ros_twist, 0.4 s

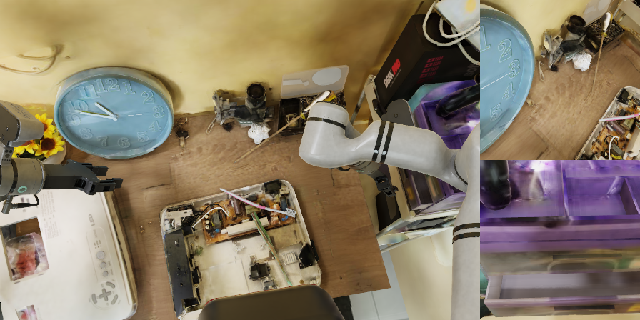R 321 -332 168, -3 -58 -82, -100 3 1, 61. L 375 221 252, 16 -58 -80, -70 -64 32, 43. Camera 109 12 962, 34 -5 -94, -16 -99 0

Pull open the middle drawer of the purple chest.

right_twist: {linear: {x: 0.018, y: 0.001, z: -0.002}, angular: {x: -0.23, y: -0.01, z: 0.15}}
right_gripper: {position: 0.062}
left_twist: {linear: {x: 0.000, y: 0.000, z: 0.000}, angular: {x: 0.00, y: 0.00, z: 0.00}}
left_gripper: {position: 0.044}
